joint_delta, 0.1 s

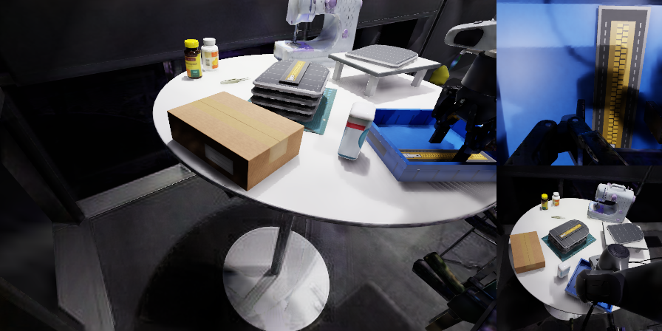R joints -7 0 5 -157 3 155 -63, 394 -16 26, 0 1 -100, -87 50 0, 61. Camera 289 508 273, 64 -44 -63, -54 -84 4

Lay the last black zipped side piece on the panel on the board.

R502513501491485529520499
